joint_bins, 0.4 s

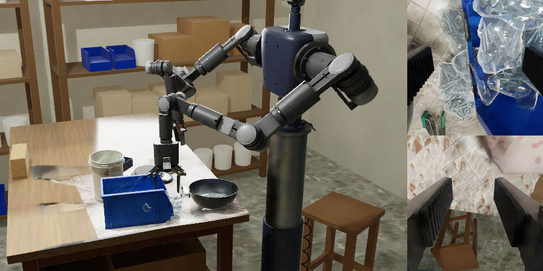R joints -42 74 53 -95 52 128 39, 403 -229 154, -15 -1 -99, 18 -98 -2, 38. L joints -136 -105 144 -62 -26 103 -132, 559 116 92, 3 8 -100, 97 -22 1, 74. Camera 973 1687 908, -31 -89 -34, -94 33 0

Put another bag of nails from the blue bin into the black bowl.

128 128 128 128 128 128 128 135 115 128 125 151 128 113 137 255
